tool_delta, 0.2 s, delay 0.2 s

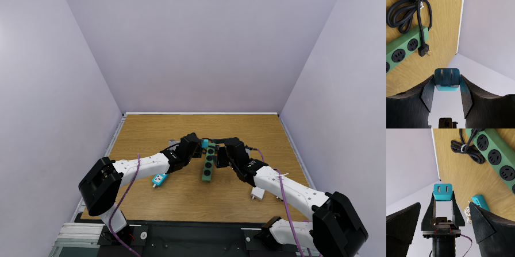R 83 642 457, -21 52 83, 1 85 -53, 81. L 19 661 497, 24 51 82, 3 -85 52, 40. Camera 828, -2 74 67, 100 3 0

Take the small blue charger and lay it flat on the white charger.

R499495500502500501501 L499504500498500499485
